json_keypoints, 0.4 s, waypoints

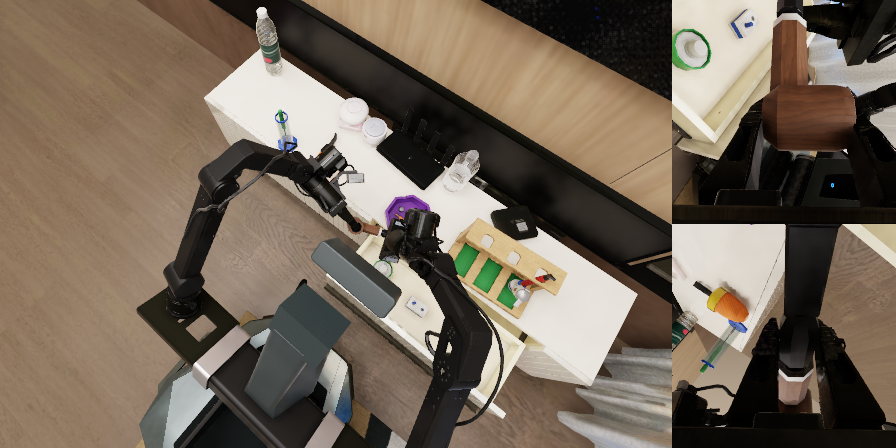R 416 18 285, 29 50 -82, -82 -30 -48, 20. L 371 96 309, -4 -91 -42, -35 -38 86, 50. Camera 120 -45 1140, 25 21 -94, 64 -77 0
{"right": {"points": [380.5, -41.7, 382.9, 432.3, 23.7, 294.4, 399.4, 11.7, 275.3]}, "left": {"points": [375.1, 205.3, 359.2, 358.5, 83.2, 338.7, 383.0, 109.8, 279.0]}}

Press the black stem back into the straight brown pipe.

{"right": {"points": [376.3, -34.0, 384.1, 418.8, 30.9, 292.0, 402.3, 24.9, 282.3]}, "left": {"points": [375.7, 204.2, 360.1, 366.5, 89.9, 321.9, 376.6, 100.3, 298.4]}}
